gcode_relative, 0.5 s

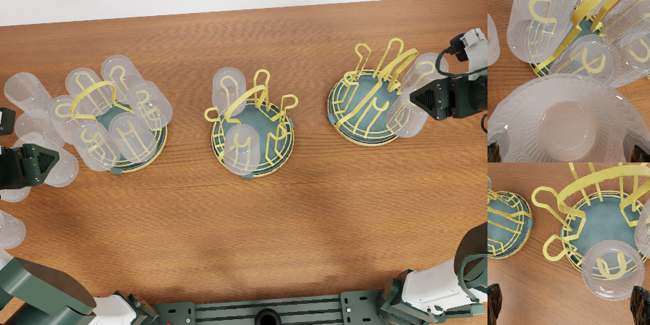R 359 -317 251, 47 44 -77, 34 -89 -30, 84. L 291 398 229, 51 -32 -80, -12 -94 31, 76. Camera 15 32 903, 34 0 -94, -6 -100 -2

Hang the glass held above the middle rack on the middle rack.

T1 G91 G1 X-6.6 Y34.7 Z18.7 A11.6 B3.5 C-1.5 S85.5
T2 G91 G1 X5.7 Y-42.5 Z51.3 A-13.7 B1.1 C1.1 S35.1
